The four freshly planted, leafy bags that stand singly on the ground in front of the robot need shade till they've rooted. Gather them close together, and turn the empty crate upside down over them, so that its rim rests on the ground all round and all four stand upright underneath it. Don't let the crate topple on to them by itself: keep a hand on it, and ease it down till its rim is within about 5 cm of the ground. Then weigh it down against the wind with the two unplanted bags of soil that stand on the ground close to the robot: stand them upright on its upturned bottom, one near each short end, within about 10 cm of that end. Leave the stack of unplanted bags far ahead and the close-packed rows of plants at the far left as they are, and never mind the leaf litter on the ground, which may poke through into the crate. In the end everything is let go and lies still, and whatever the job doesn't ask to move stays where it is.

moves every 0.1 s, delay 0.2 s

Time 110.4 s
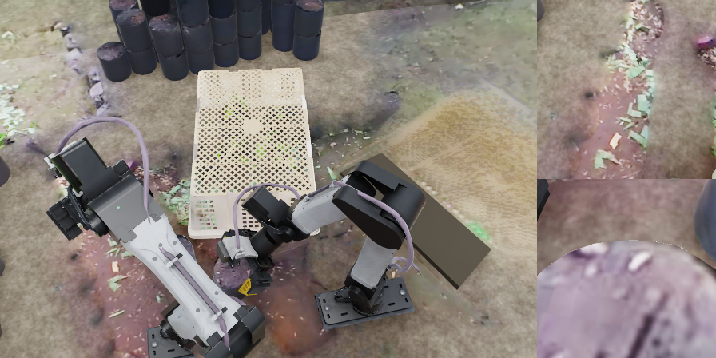C556 R484753353435568466452498588093 L426676357453573550571498570094

R501505500498501498500
R500503500
hold
hold
hold
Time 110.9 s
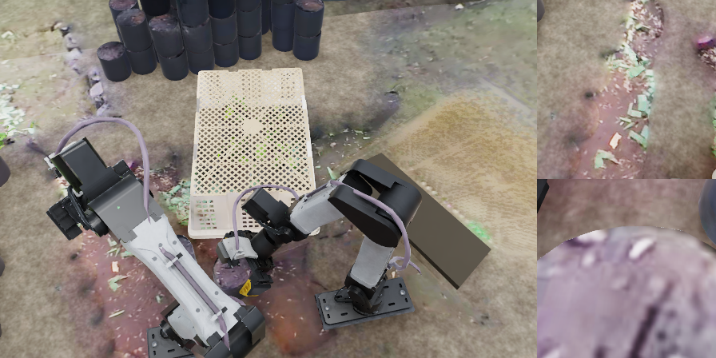C556 R484755353436569466453501588093 L426676357453573550571498570094

hold
R499499500500500500494
R499499500500500500494
R499499500500500500488
R500499499500500500488
R500499498499499500488
R500499498499499500488
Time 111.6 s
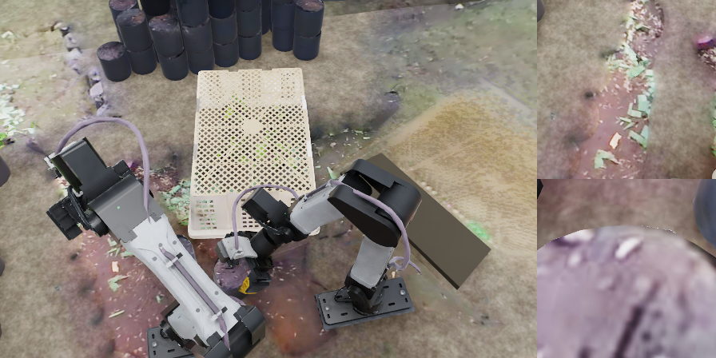C556 R484755354436569467454500589079 L426676357453573550571498570094

R500484498499499500488
R499469498499499501488
R497469500500500503488
R490472504503500507488
R483473508504499510494
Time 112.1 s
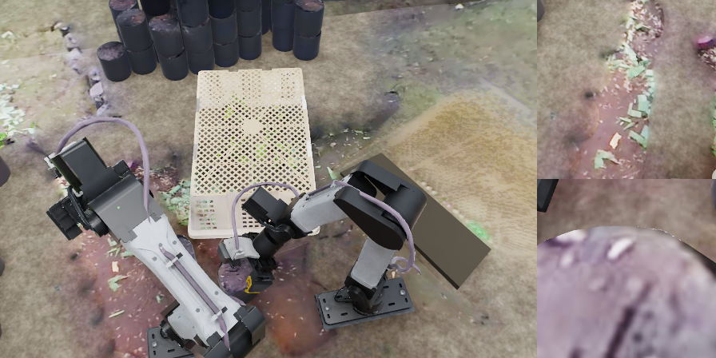C556 R489755351443573464454508589073 L426676357453573550571498570094

R483473507504499511494
R483472507504499511494
R483473507504499511504
R484475506503499510500
R487467504501502508500 L503504499499501500500
